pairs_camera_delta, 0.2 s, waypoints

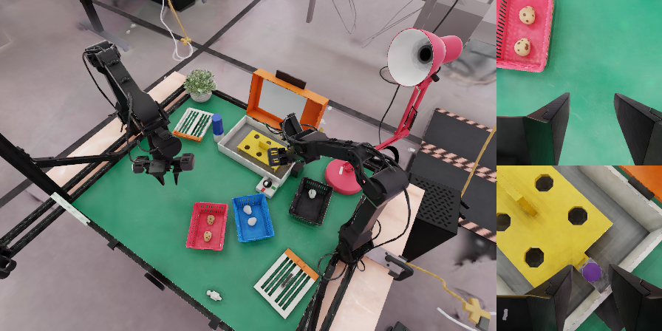R 149 -28 1038, -9 11 99, 98 -14 11, 31. L -249 50 901, 5 82 57, -100 5 2, 37. Camera 914, 0 -55 -83

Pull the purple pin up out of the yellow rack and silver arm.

R: position x=-1 y=+1 z=+6 rotation rx=+0.0 ry=+0.1 rz=+0.0 grip=-1 | L: position x=+0 y=+0 z=+0 rotation rx=+0.1 ry=-0.1 rz=+0.0 grip=+1
